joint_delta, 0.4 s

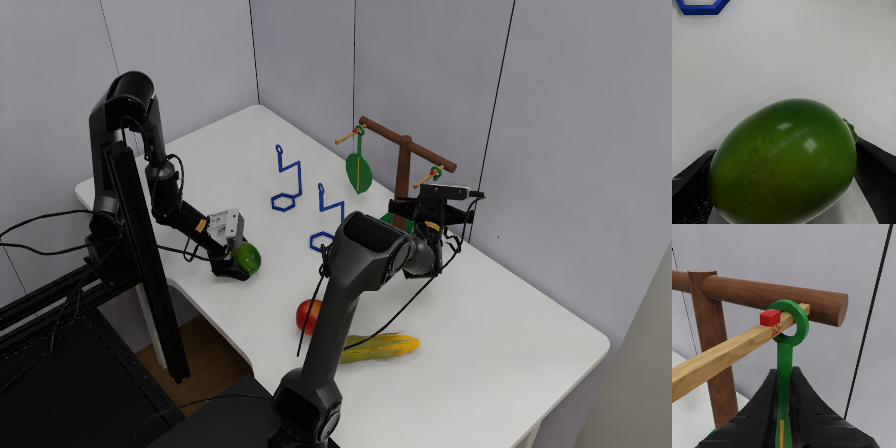R joints 10 115 -60 -32 -53 18, 508 -119 220, 82 58 -5, 58 -82 0, 8. L joints -40 102 -7 -2 -39 1, 202 147 27, 49 -39 -78, -62 -78 0, 88. Camera -341 -748 1080, 50 54 -68, 74 -68 0

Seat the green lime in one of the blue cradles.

R498492500494506507492 L496447495492556505468
